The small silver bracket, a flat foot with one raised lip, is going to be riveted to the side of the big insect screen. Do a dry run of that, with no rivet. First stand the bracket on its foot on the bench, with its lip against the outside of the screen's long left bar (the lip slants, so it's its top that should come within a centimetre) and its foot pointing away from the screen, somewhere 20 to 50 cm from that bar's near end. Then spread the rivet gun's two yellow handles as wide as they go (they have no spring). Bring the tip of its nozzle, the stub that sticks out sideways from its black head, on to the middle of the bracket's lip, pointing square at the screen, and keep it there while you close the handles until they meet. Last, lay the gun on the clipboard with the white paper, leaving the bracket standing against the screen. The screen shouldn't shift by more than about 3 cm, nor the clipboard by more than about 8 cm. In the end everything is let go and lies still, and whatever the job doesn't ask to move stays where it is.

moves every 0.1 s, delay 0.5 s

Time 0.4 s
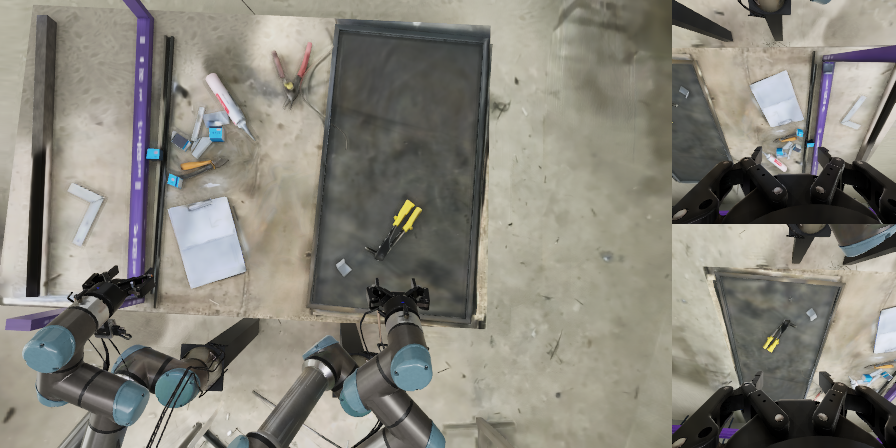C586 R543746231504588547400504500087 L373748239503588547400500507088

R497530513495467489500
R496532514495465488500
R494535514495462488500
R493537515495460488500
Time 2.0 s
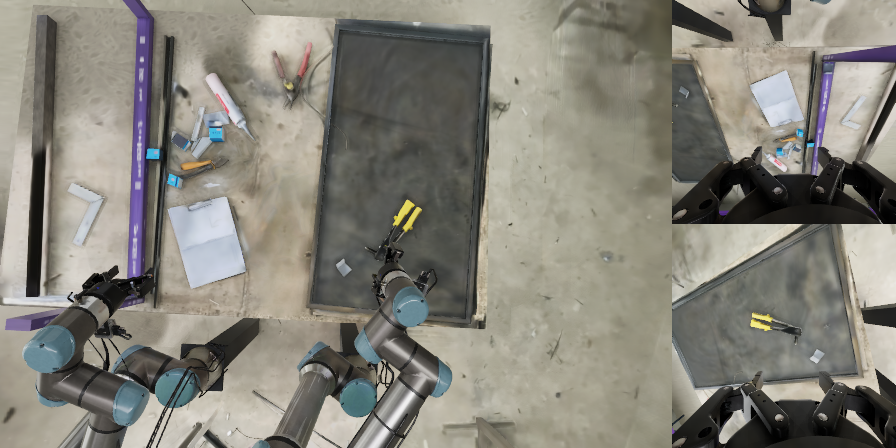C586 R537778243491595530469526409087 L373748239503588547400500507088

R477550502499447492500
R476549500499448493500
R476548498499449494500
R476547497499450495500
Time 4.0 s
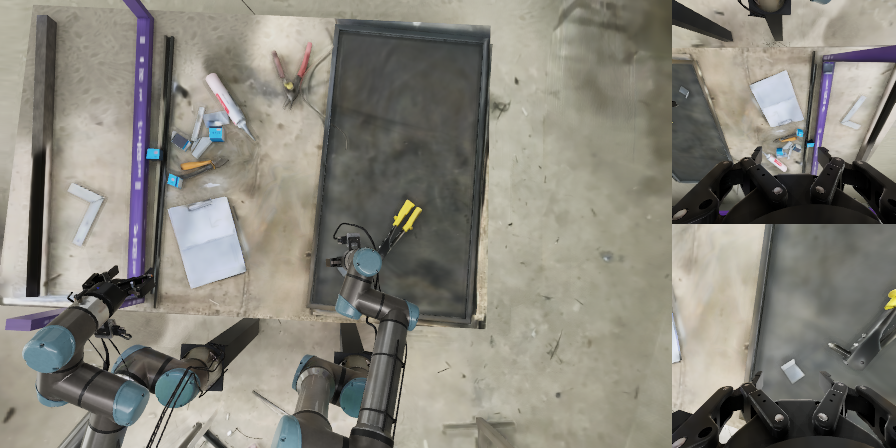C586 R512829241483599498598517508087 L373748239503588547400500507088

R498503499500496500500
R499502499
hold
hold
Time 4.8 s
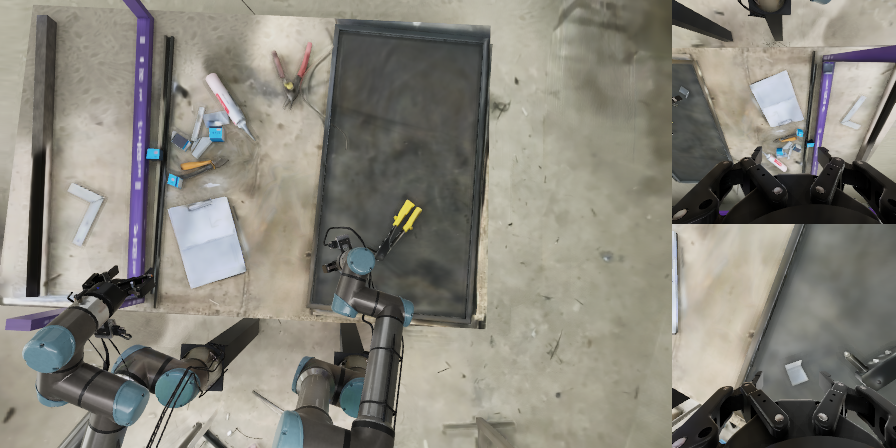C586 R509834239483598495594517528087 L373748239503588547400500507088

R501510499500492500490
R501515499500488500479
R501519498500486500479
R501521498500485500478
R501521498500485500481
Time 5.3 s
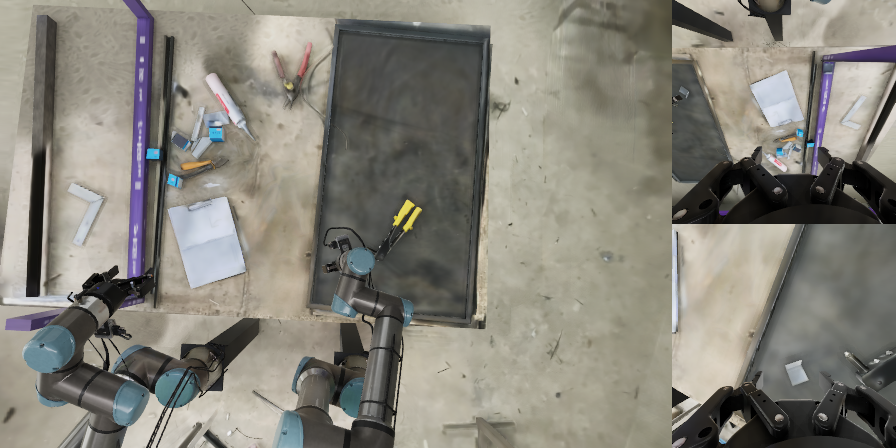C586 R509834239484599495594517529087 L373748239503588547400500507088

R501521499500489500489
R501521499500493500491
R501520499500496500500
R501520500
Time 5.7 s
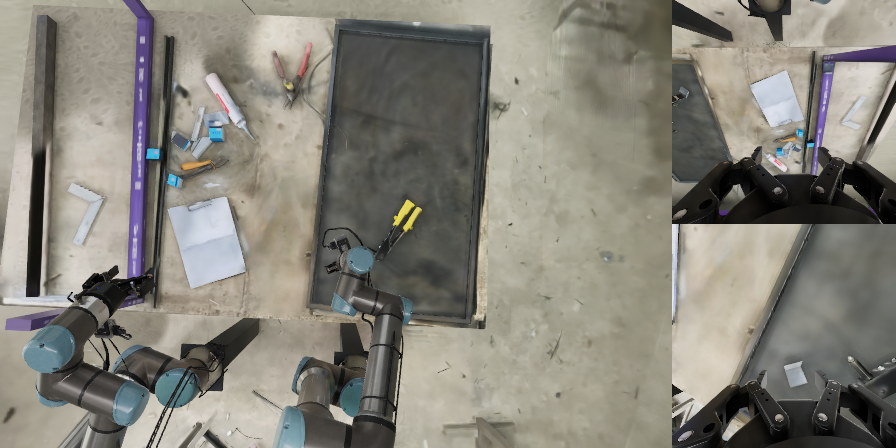C586 R509837238484599494591517537073 L373748239503588547400500507088

R500516500
R500513500
R500509500
R500505500
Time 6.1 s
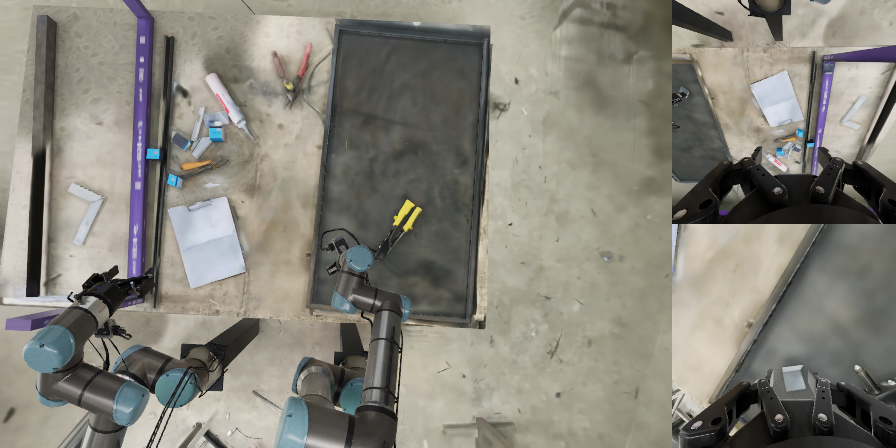C586 R509842238485599492587517546058 L373748239503588547400500507088

R500503500500500500460
R500501500500500500460
R500501500500500500460
hold
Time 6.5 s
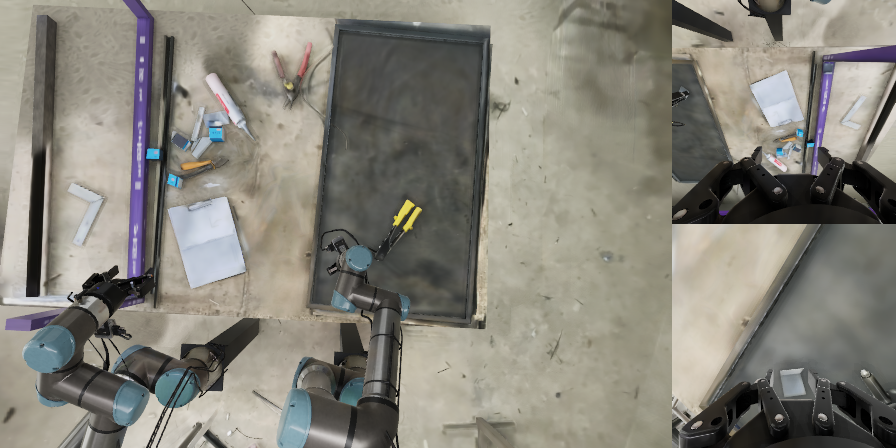C586 R509847238485599492587517547058 L373748239503588547400500507088

R500500500500500500460
R500500500500500500465
R500500500500500500465
R500500500500500500465
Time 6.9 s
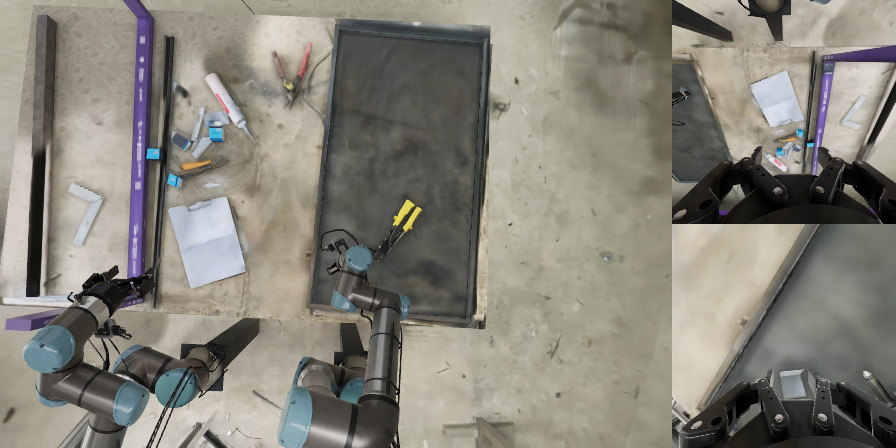C586 R509848238485599492587517547052 L373748239503588547400500507088

hold
hold
hold
hold
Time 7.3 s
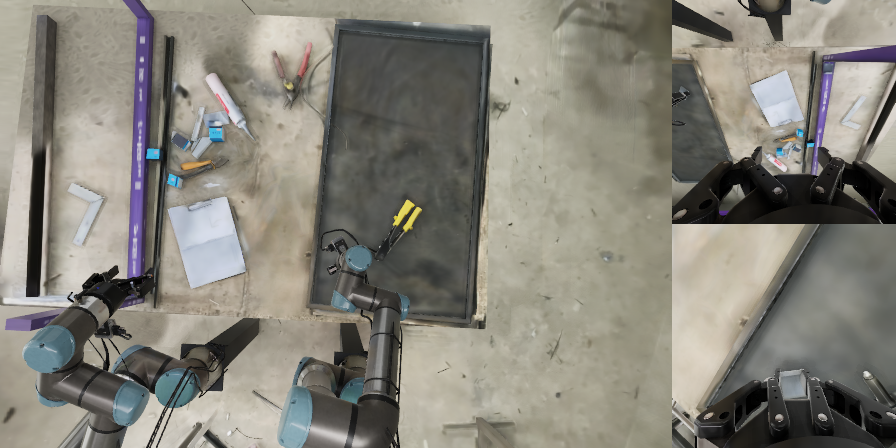C586 R509848238485599492587517547036 L373748239503588547400500507088

R500486500
R500472500
R500459500
R501450501
R501459501
R501471501
R500482500
R500490500
R500495500
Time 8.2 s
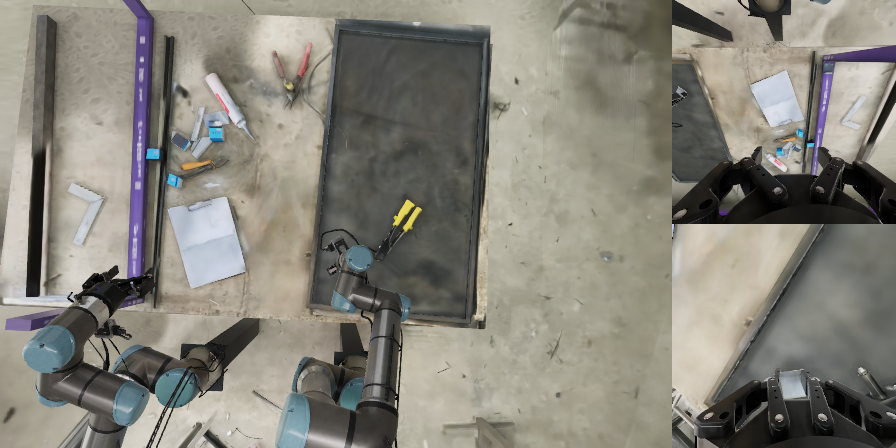C586 R509843238485598492587517547036 L373748239503588547400500507088

R500497501
R501498501
hold
hold
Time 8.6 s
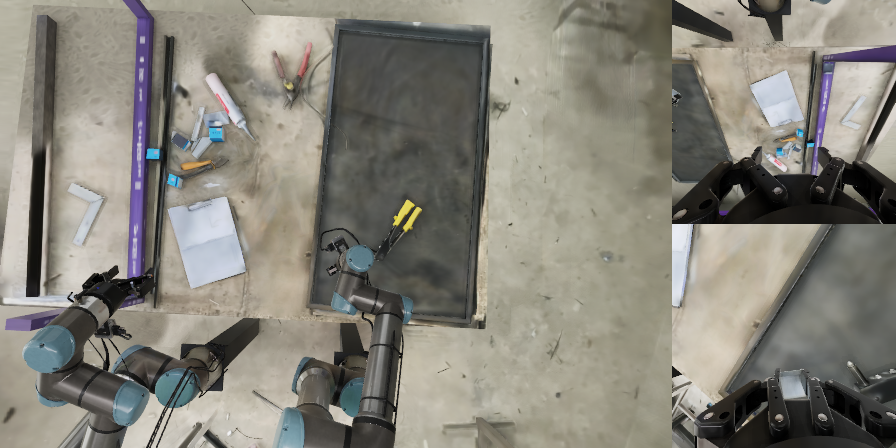C586 R509835238485598492587517547036 L373748239503588547400500507088

hold
hold
hold
hold
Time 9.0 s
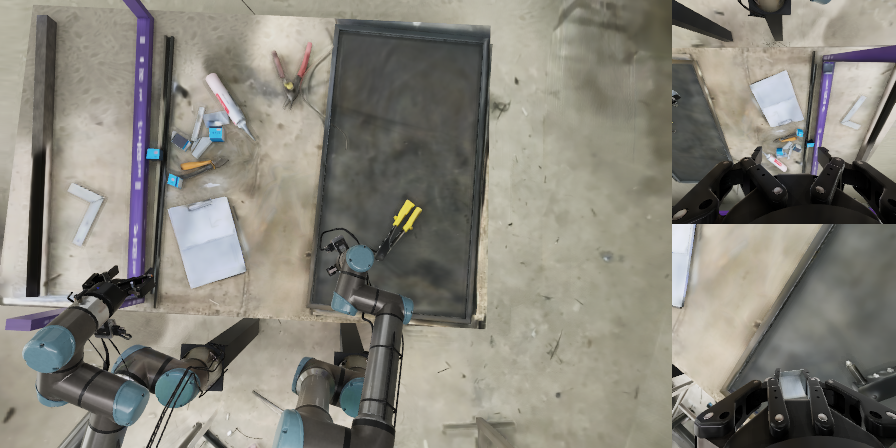C586 R509834238485599492587517547035 L373748239503588547400500507088

R499501501500502500490
R499501503499504499490
R498500505499507499490
R498500508499510498490
R497499510499513497490
R497499513499516497490
R496499515499519496490
R495499517499522496490
R494500519499525496490
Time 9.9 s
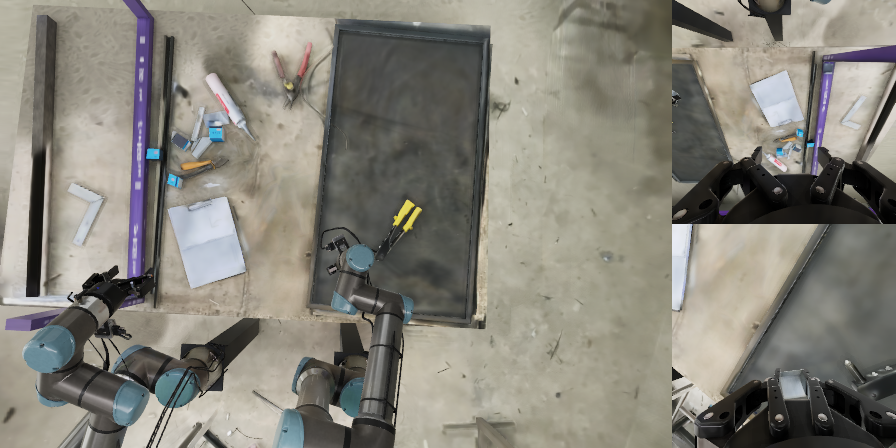C586 R509834238485599492588517544035 L373748239503588547400500507088

R493500521499527495490
R492500522499529495490
R491499524499531495490
R490499525500533495490
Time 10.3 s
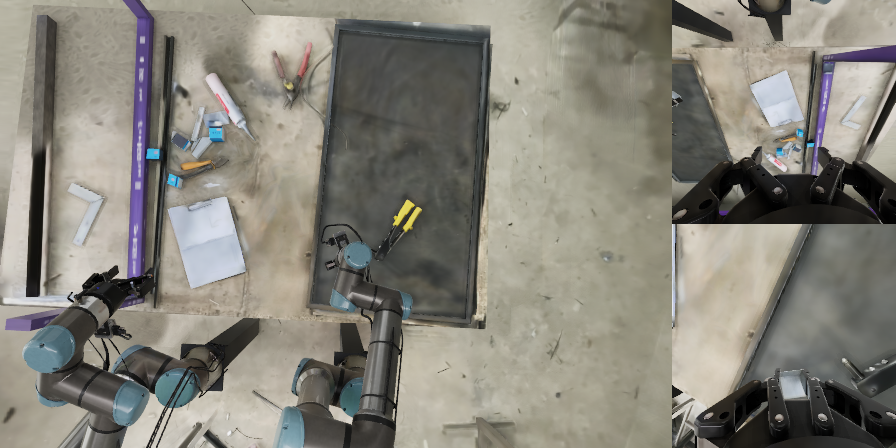C586 R509834241487599493594515532035 L373748239503588547400500507088

R489499527500534495490
R488500528501536495490
R487500528501537495490
R486500529501538496490
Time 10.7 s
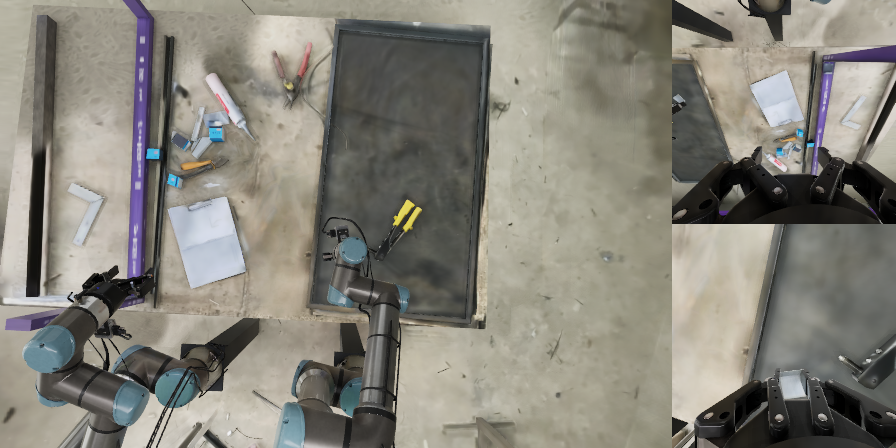C586 R507834246489599495599511510035 L373748239503588547400500507088

R485500529502539496490
R483500530502539497490
R482500530503540497490
R481500530503540497490
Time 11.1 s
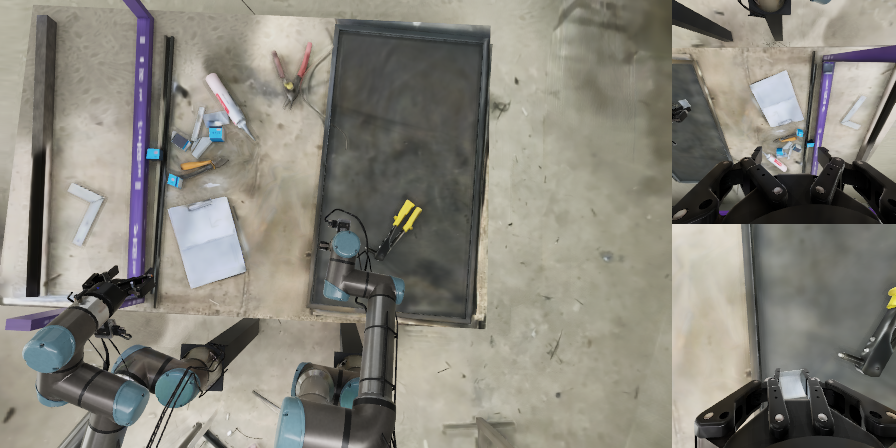C586 R505834253492600497598507482035 L373748239503588547400500507088

R480501530503540498490
R480501529504540498490
R479501528504540499490
R478501528504539500490
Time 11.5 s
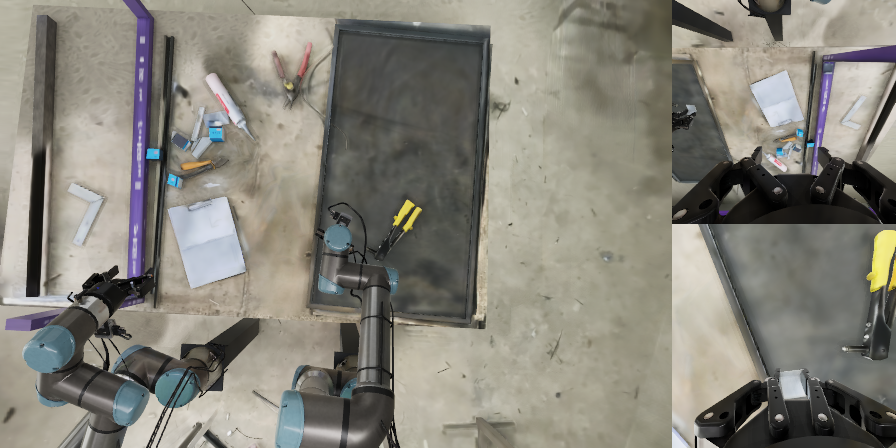C586 R502834260495600500587504451035 L373748239503588547400500507088

R478501527505538500490
R477501526505537501490
R478501524505536501490
R478502523505534501490
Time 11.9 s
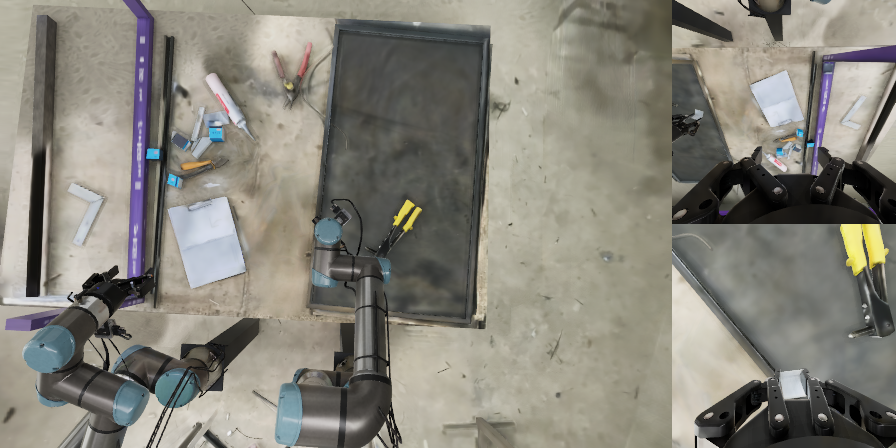C586 R497834267498600504566504425035 L373748239503588547400500507088

R478502522505532502490
R479502520505530502490
R480502519504529502490
R481501517504526502490
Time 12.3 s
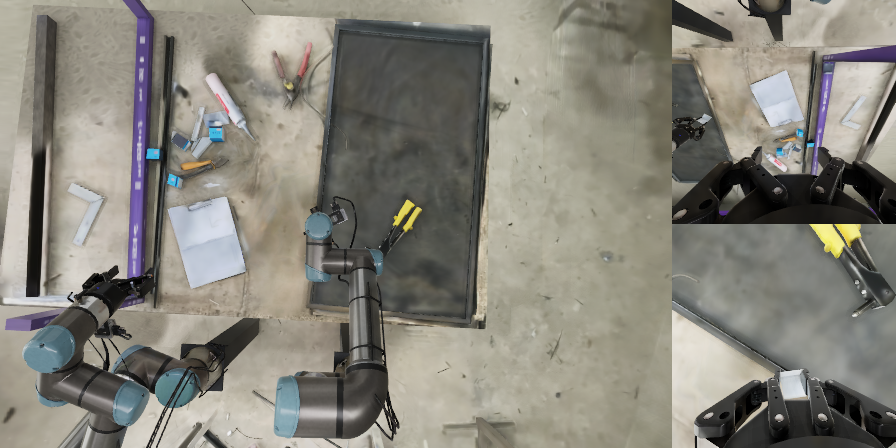C586 R492834274501600508539507408035 L373748239503588547400500507088

R482501515504524502490
R484501513503521502490
R485501511503518502490
R488501509503515502490
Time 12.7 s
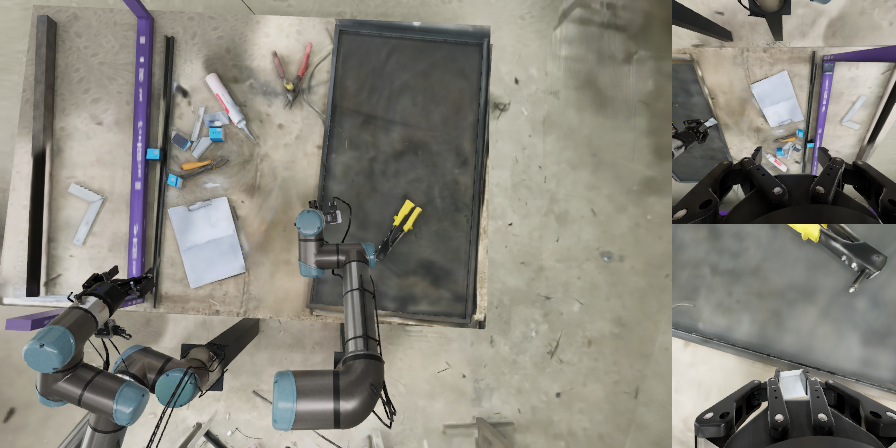C586 R487834279502599512512512401035 L373748239503588547400500507088

R490501507502512502490
R493501505502509501490
R495500503501505501490
R497500502
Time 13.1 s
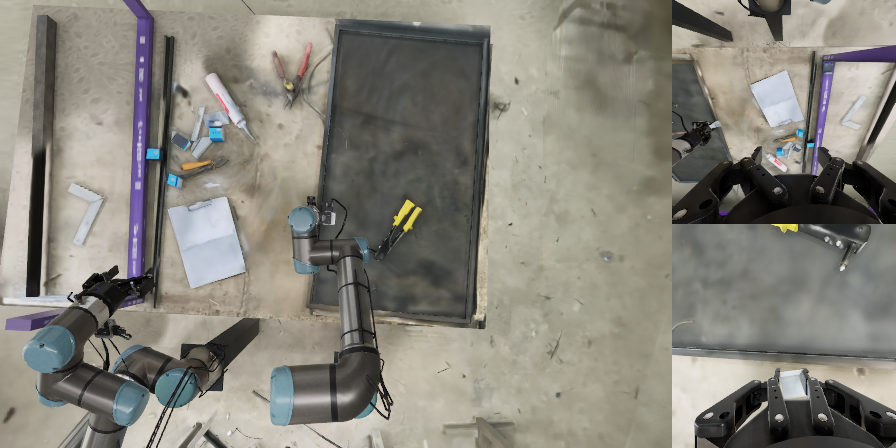C586 R483835283503599515491515402035 L373748239503588547400500507088

R498500501
hold
hold
hold
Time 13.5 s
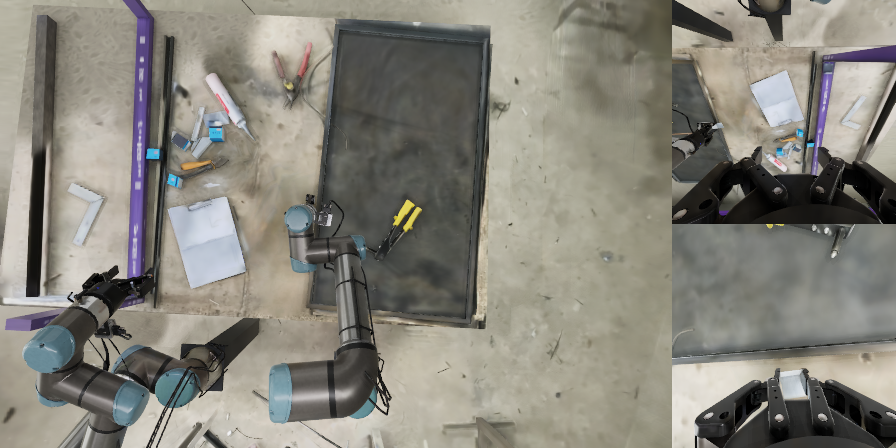C586 R481835285504599516480517404035 L373748239503588547400500507088

hold
hold
hold
hold
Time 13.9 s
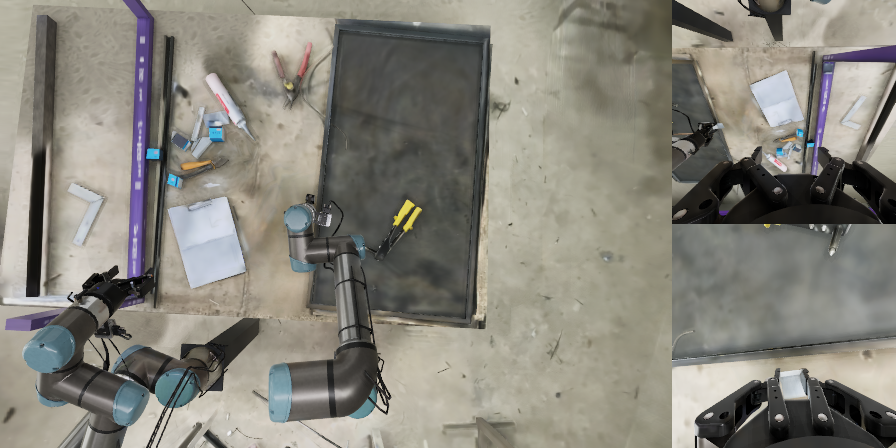C586 R481835285504599517478517404035 L373748239503588547400500507088

hold
R500505500
R500510500
R500515500500501500490
R500519499
R500521499
R500522499500502500490
R501522499
R501521499
R501521499
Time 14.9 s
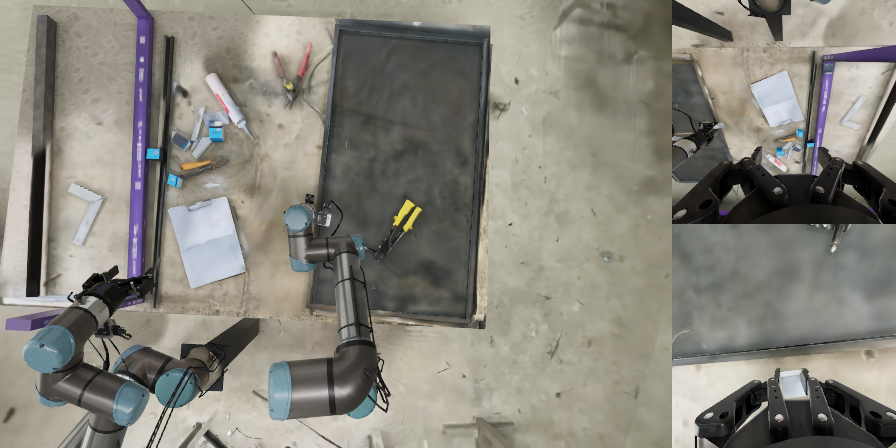C586 R480837285503599517478517404035 L373748239503588547400500507088

R502520500
R503516500
R504513499
R505509499
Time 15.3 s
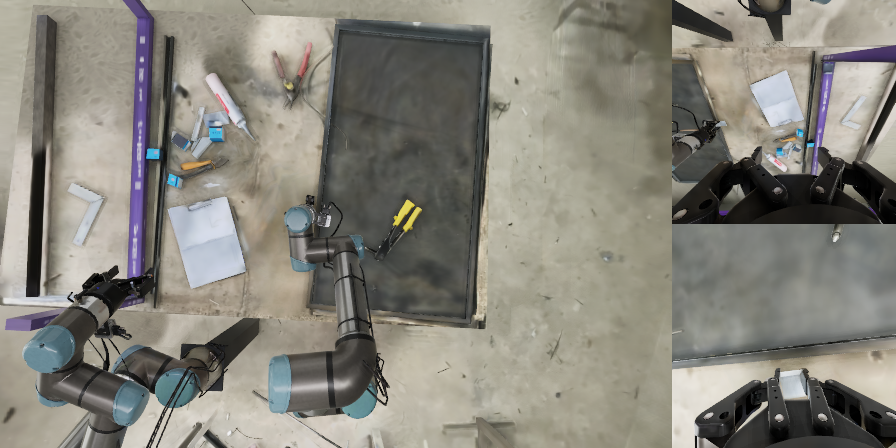C586 R480842285503599517477517404035 L373748239503588547400500507088

R506507499
R505505499
R504503499
R503502500
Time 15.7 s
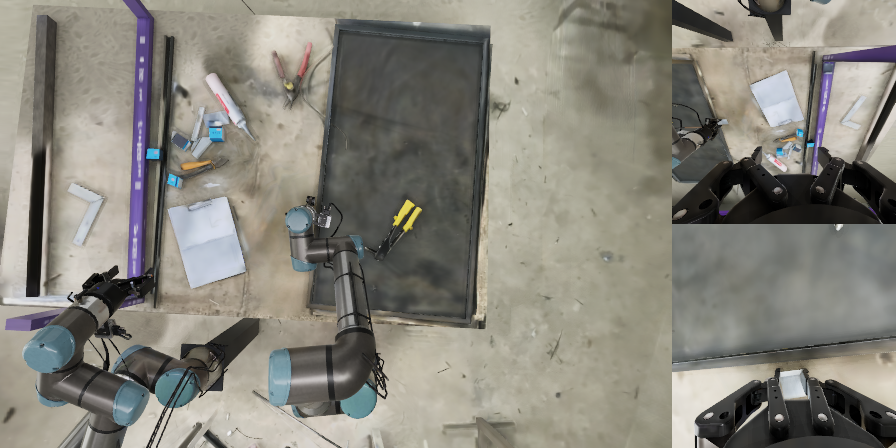C586 R480846285504599517477517404035 L373748239503588547400500507088

R502501500
R502501500500500500514
R501501500500500500514
R501500500500500500514
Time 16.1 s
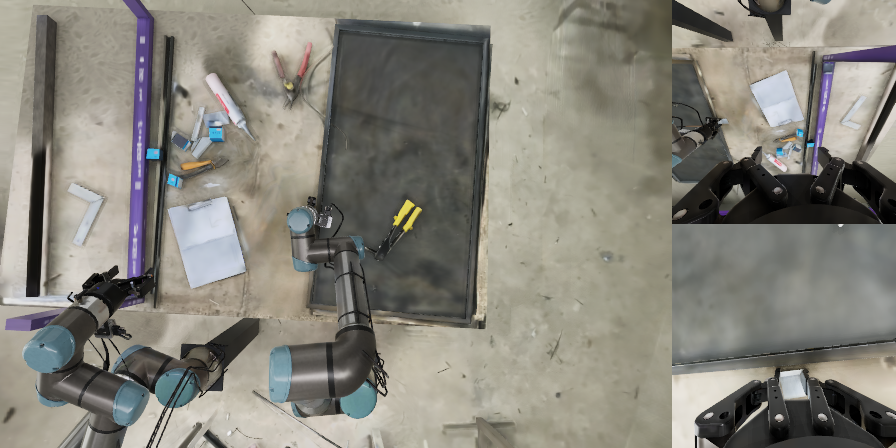C586 R481848285504599517477517404035 L373748239503588547400500507088

R501500499500500500514
R500500499500500500514
hold
hold
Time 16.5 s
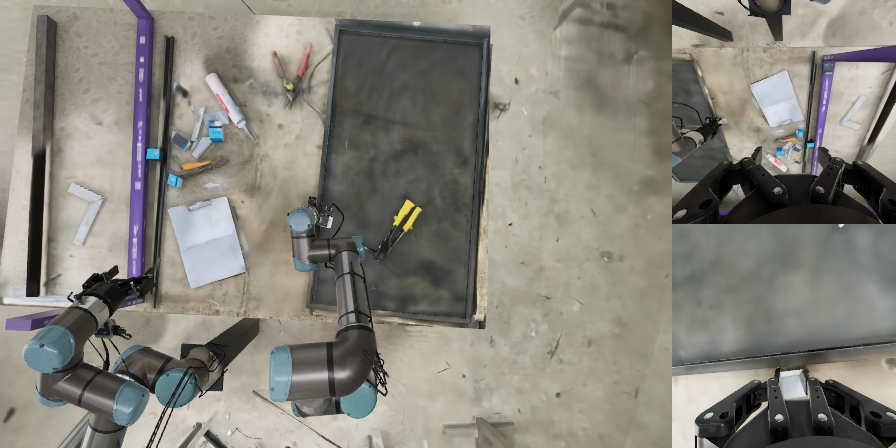C586 R482848285504599517477517404035 L373748239503588547400500507088

hold
hold
hold
hold
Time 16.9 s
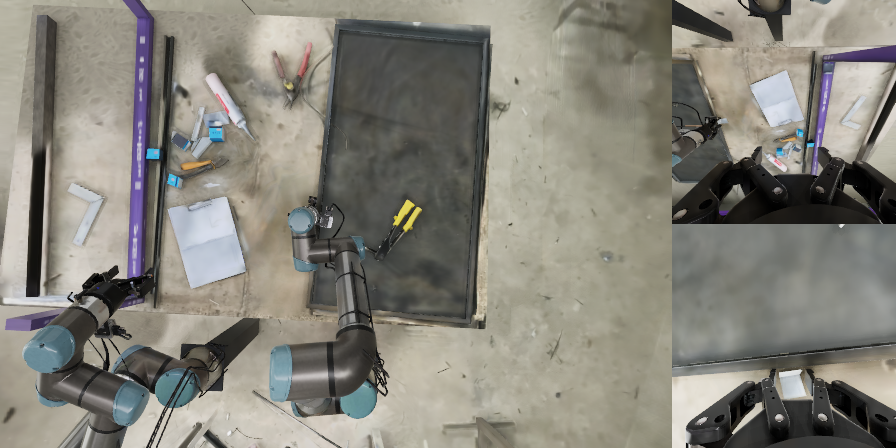C586 R482848285504599517477517404049 L373748239503588547400500507088

hold
R498484501500500500506
R497469501500500500506
R497458501500500500521
R498452501500500500521
R499462500500500500516
R500474500500500500515
R500485500
R500493500
R500497500
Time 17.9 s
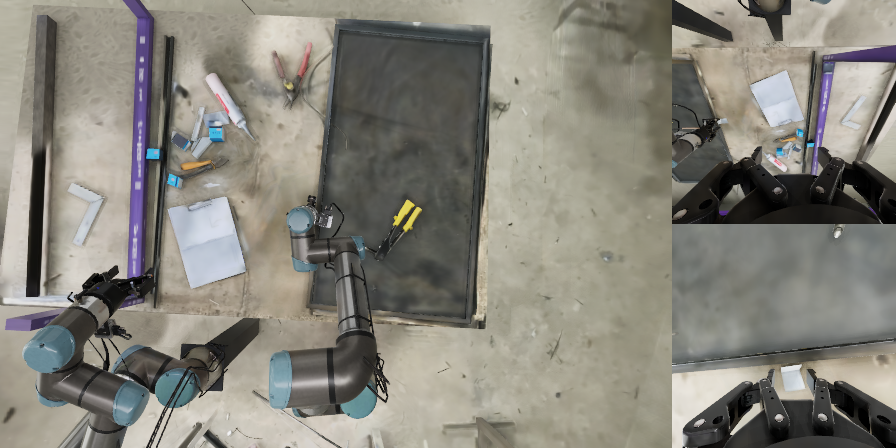C586 R481843285504599517477517404055 L373748239503588547400500507088

hold
hold
hold
hold
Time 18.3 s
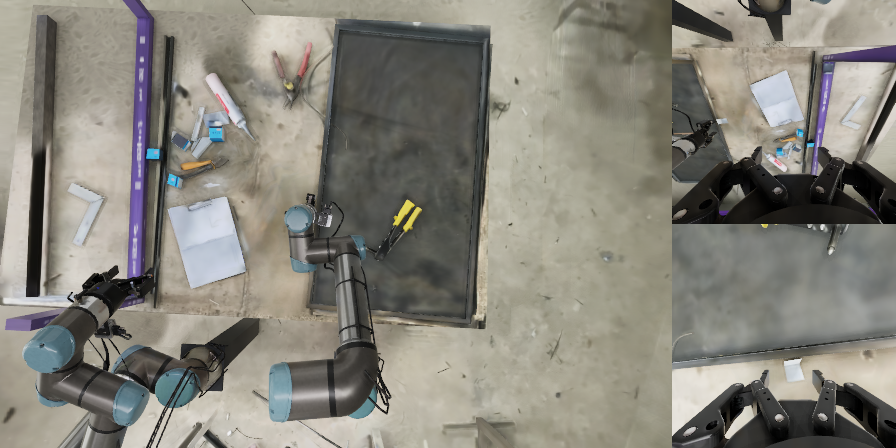C586 R481835285504599517477517404070 L373748239503588547400500507088

R503501501500502500500
R511501501499507501500
R524501502499514502500
R540501503498524503500
R555501502498533504500
R569501501497543505500
R582501498497551506500
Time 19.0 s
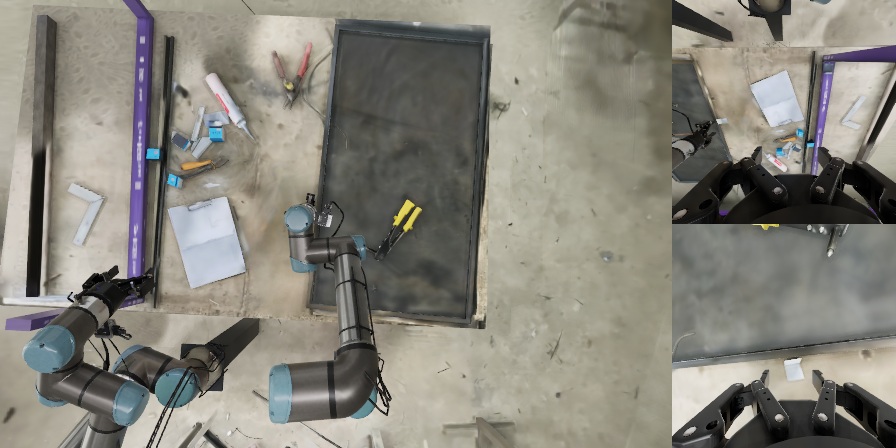C586 R481834285504599517476517404070 L373748239503588547400500507088

R591501495497558507500
R599501490497563507500
R603501486497566507500
R604501481496568507500
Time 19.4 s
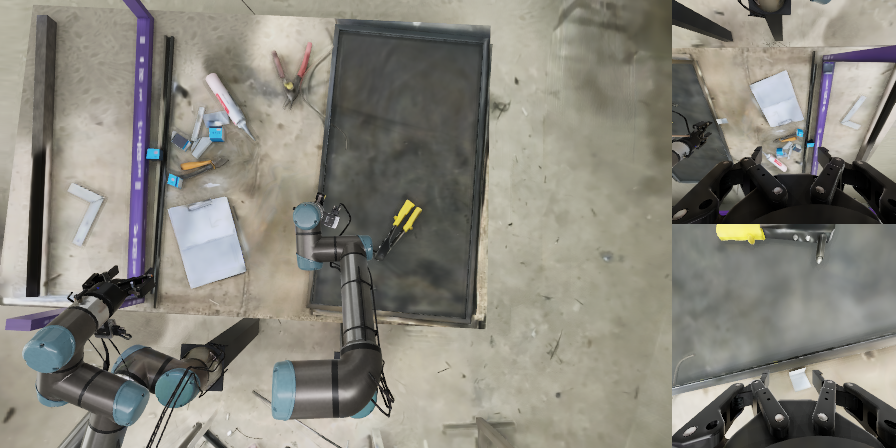C586 R490835286504599515460515410070 L373748239503588547400500507088

R603501476496569507500
R599501472496568506500
R594501470496565506500
R586501469497561505500
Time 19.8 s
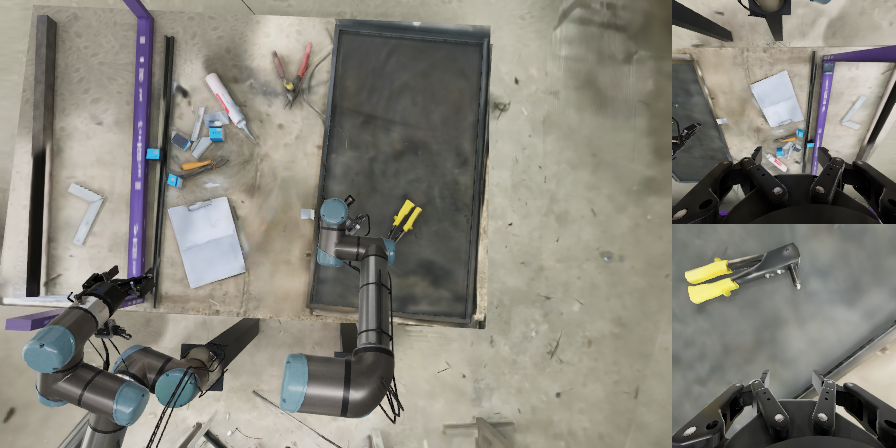C586 R511835285505599510423510437070 L373748239503588547400500507088

R576500469497555504500
R564500471497548503500
R551500475498539503500
R537500481498529502500
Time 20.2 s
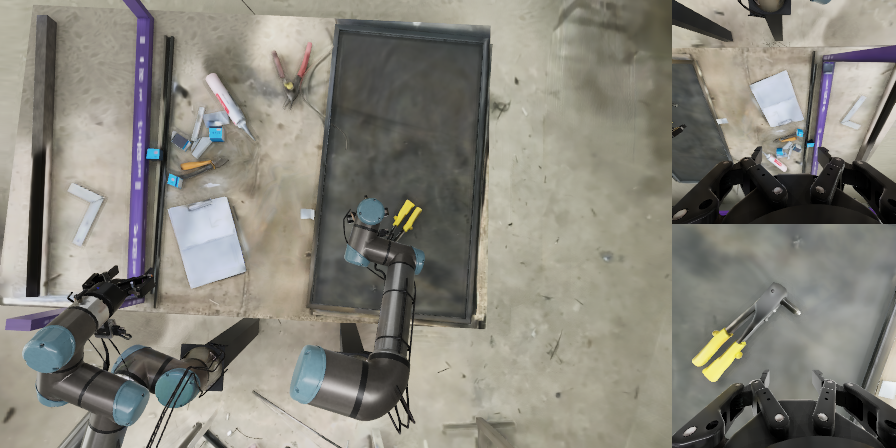C586 R535835280503600505401504489070 L373748239503588547400500507088

R524500487499519501500
R514501492499511501500
R507501495500506501500
R503501497
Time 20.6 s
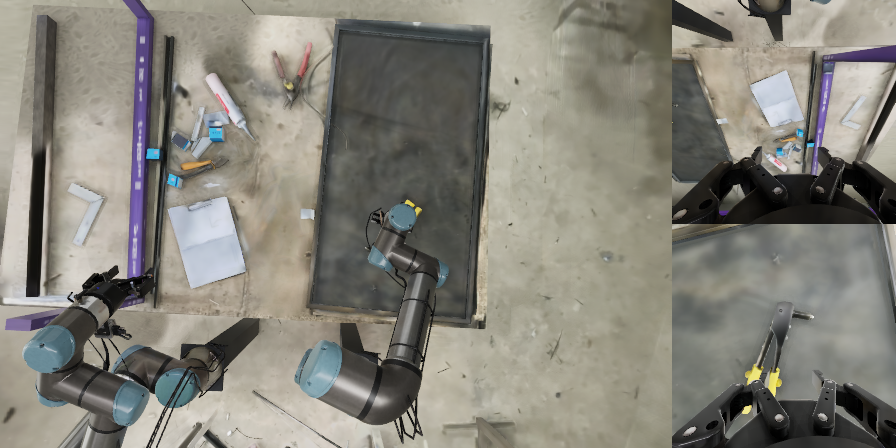C586 R554835273501600501407501536070 L373748239503588547400500507088

R501501498
hold
hold
hold
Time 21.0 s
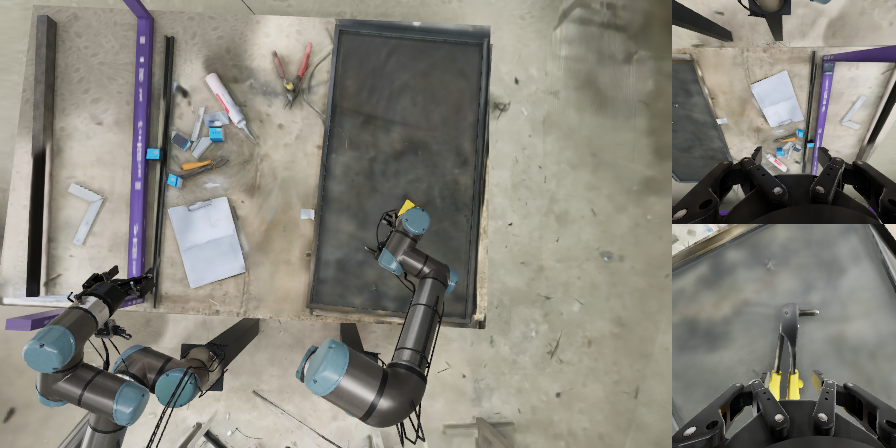C586 R561835269500600500415500553070 L373748239503588547400500507088

hold
hold
hold
R501503500500499499484
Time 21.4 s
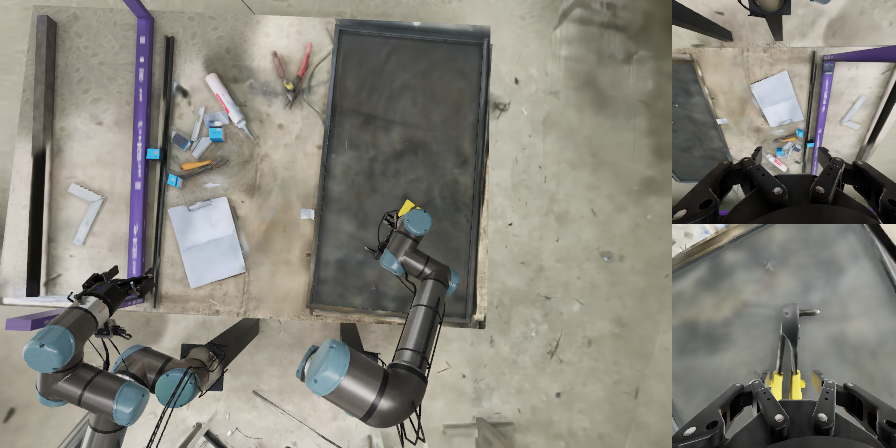C586 R562835269500600500416499554070 L373748239503588547400500507088

R501507500500500499484
R502510500499500500468
R501513500499500500468
R501515500499500500463
R501516500500500500467
R502516500500500500463
R502516500500500500467
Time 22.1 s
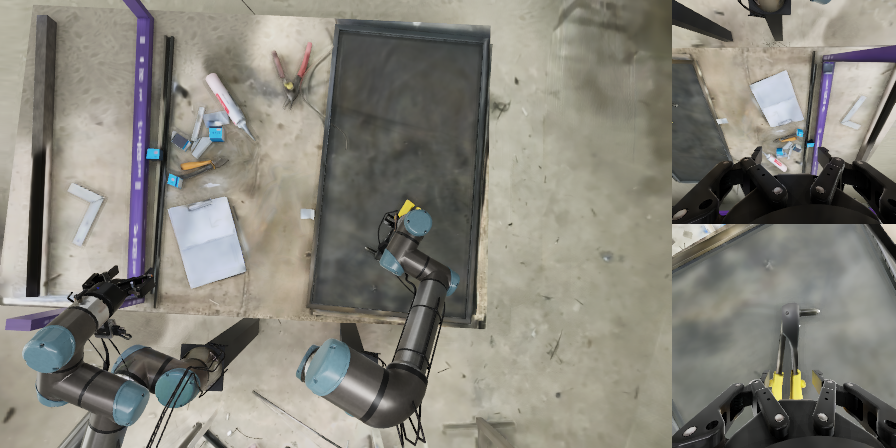C586 R562835269500600501416500554065 L373748239503588547400500507088

R502513500500500500479
R501512500500500500479
R501512500499500500490
R500511500499500500495
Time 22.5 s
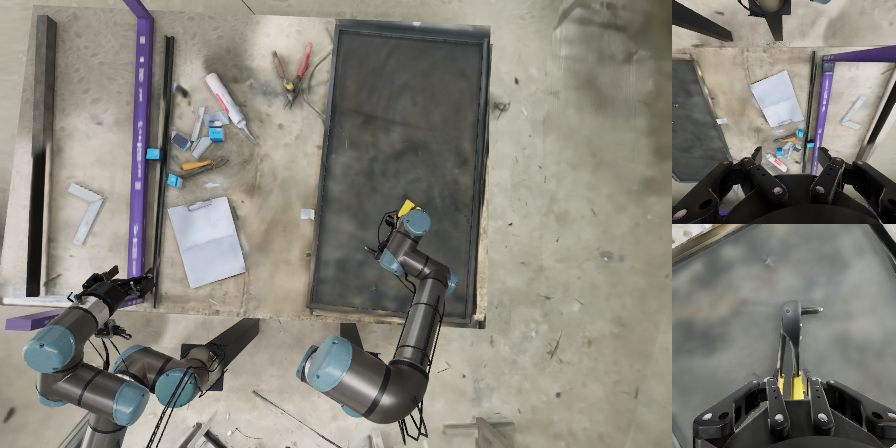C586 R562838269500600500416500554032 L373748239503588547400500507088

R500511500499500500495
R500510500
R500509500
R499508500
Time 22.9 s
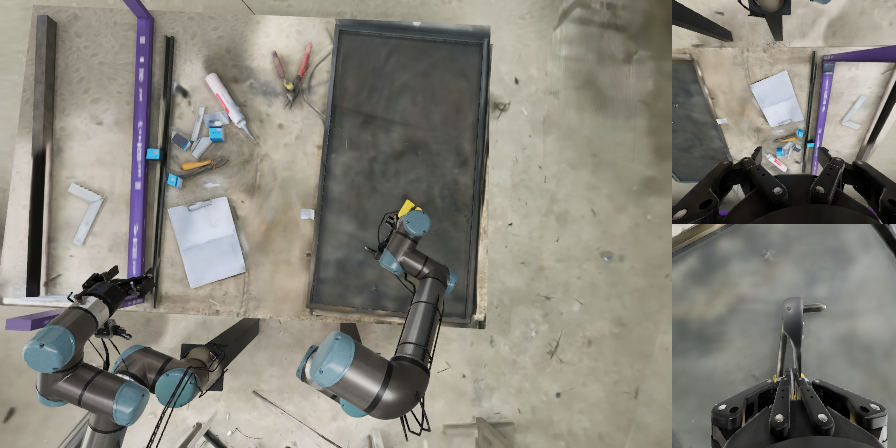C586 R563841269500600500416500554005 L373748239503588547400500507088

R499508500
R499508500
R499508500
R499506499
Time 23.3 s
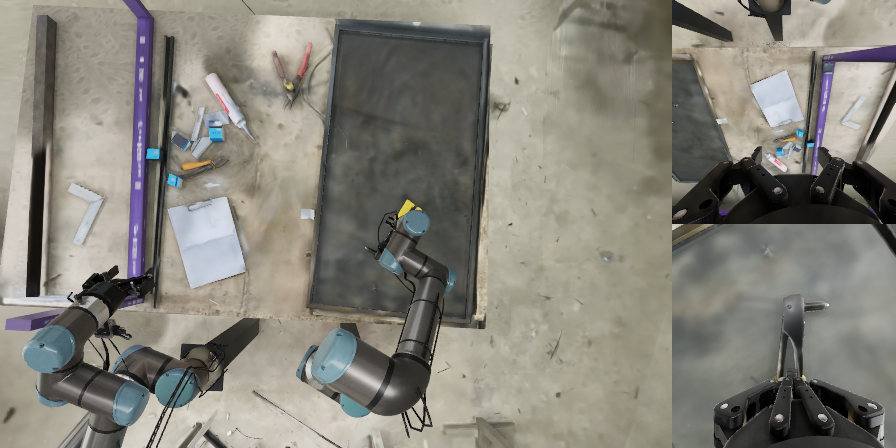C586 R563844269500600500416500555001 L373748239503588547400500507088

R499506499
R499505500
R499506499
R499506499
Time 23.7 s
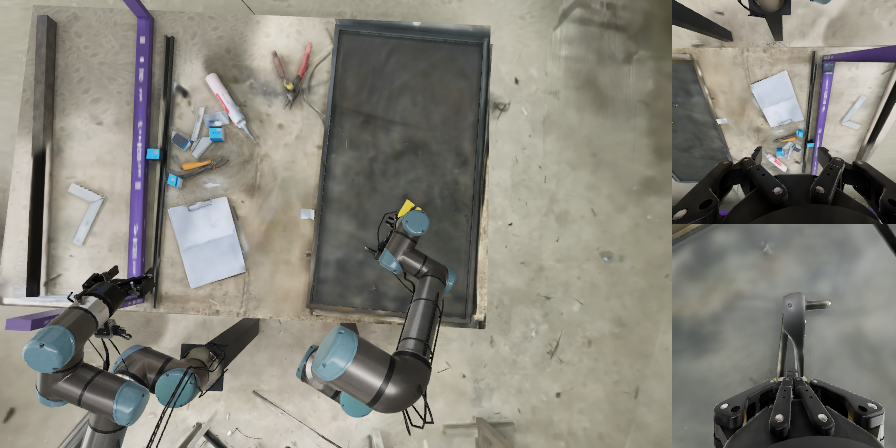C586 R563845269500600500416500555001 L373748239503588547400500507088

R499506499
R499506500
R499506500
R499505500
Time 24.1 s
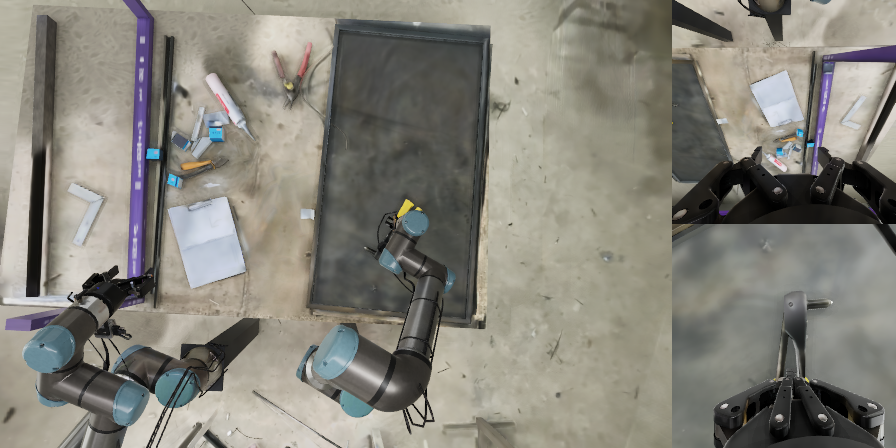C586 R563846269500600500416500555000 L373748239503588547400500507088

R499505500
R499505500
R499505499
R499505500
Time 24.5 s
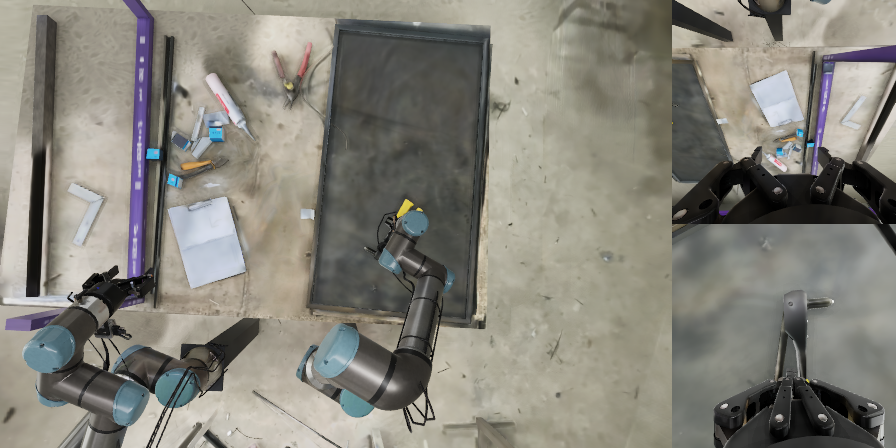C586 R563847269500600500416500555001 L373748239503588547400500507088

R499505500
R500504500
R500503500
R499502500
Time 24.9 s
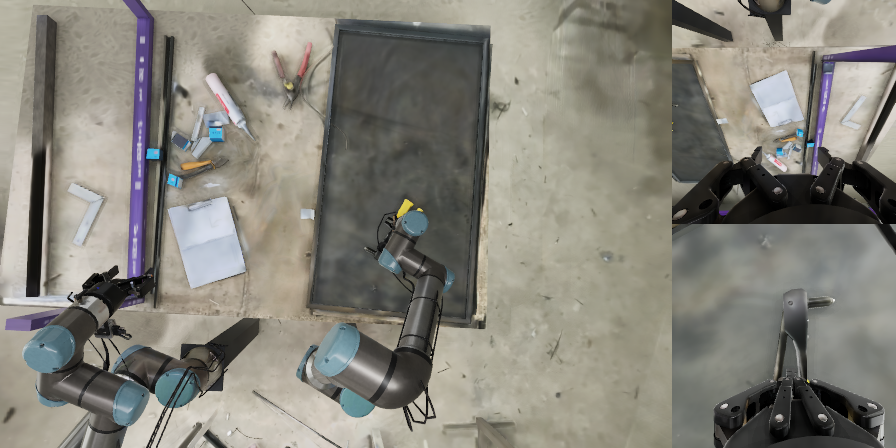C586 R563848269500600500416500555001 L373748239503588547400500507088

hold
hold
hold
R499501499500500500539
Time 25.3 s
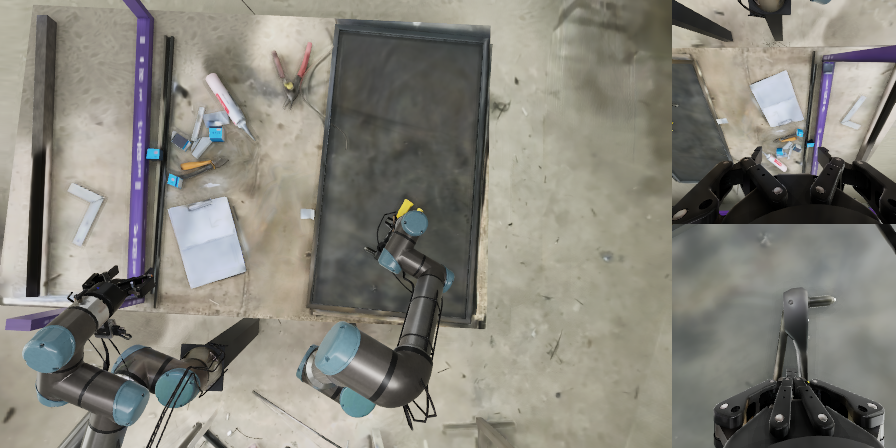C586 R563849269500600500416500555001 L373748239503588547400500507088

R500501500500500500539
R500500500500500500539
R500500500500500500539
R500501499500500500527
R500501499500500501518
R500501499500500501518
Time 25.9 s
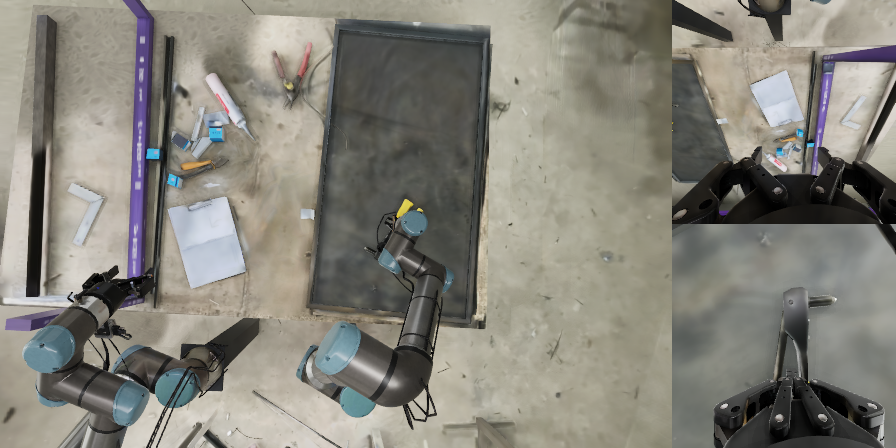C586 R563849269500600500416500555001 L373748239503588547400500507088

R500501499500500501518
R499501499500500500518
R499501499500500500518
R499500499500500500518
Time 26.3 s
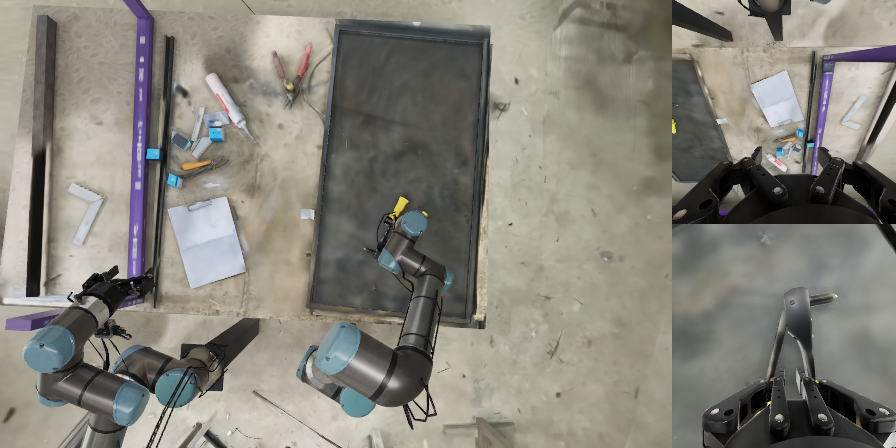C586 R563849269500600500416500555022 L373748239503588547400500507088

R500501499500500500518
R500501499500500500518
R500501499500500500518
R500487499500500500517
R500473499500500500518
R500459499500500500518
R501448501500500500518
R501457502500500500518
R501469501500500500518
R501481501501500500518
R501489501501500500518
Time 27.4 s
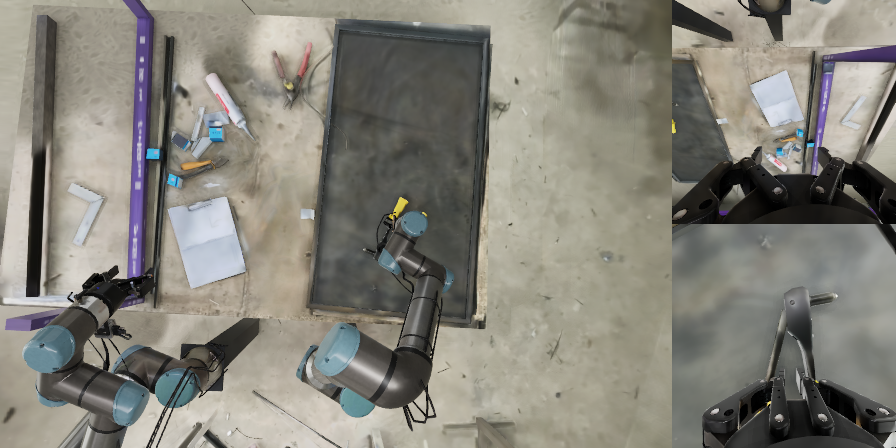C586 R562848268500600500416500554022 L373748239503588547400500507088

R501493502501500500518
R501495502501500500518
R502496502501500500518
R502497501500500500518
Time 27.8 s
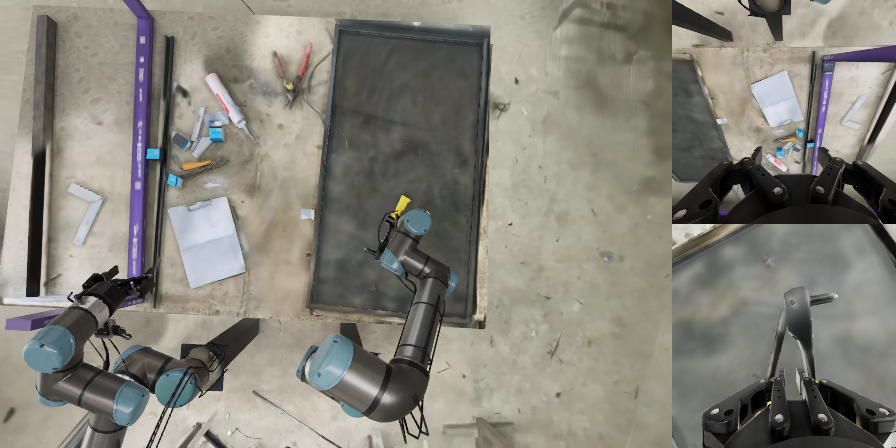C586 R562838269500600499416500554022 L373748239503588547400500507088

R501499500500500500518
R501500500500500500518
R500501500500500500518
R500501500500500500518
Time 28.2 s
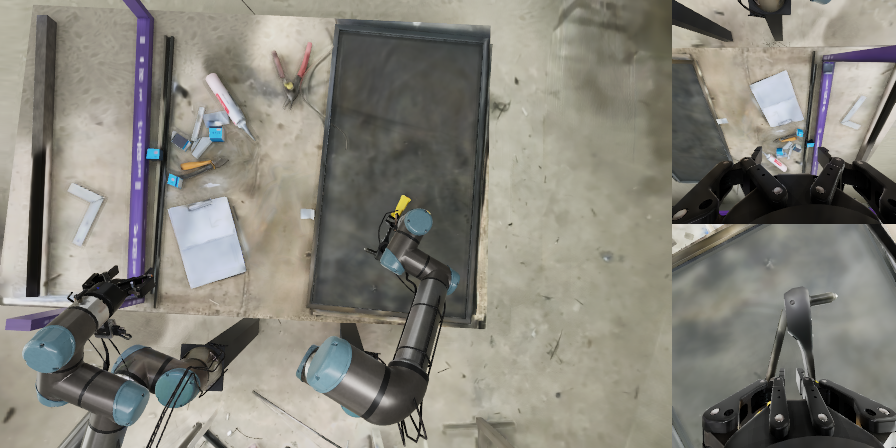C586 R562836269499600500416500554022 L373748239503588547400500507088

R499501500500500500518
R496501501500498500518
R492501502500494500518
R487501503500489500518
